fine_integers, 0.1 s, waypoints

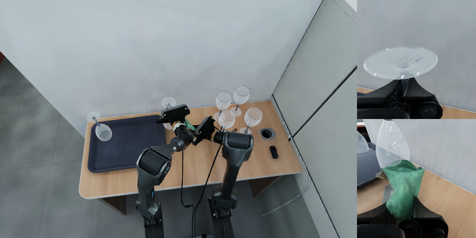R 382 -80 64, 62 67 -42, 73 -68 -1, 25. L 448 32 194, 95 25 -19, 25 -97 -2, 7. Camera -173 26 1047, 54 -4 -84, -11 -99 -3
38196,-8028,6358,-21404,-9204,-13650,2523,44792,3199,19364,-22812,-2712,-18700,683

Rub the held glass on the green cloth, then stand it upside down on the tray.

38080,-7945,6390,-21216,-9323,-13683,0,44569,1334,19917,-24393,1040,-20345,0
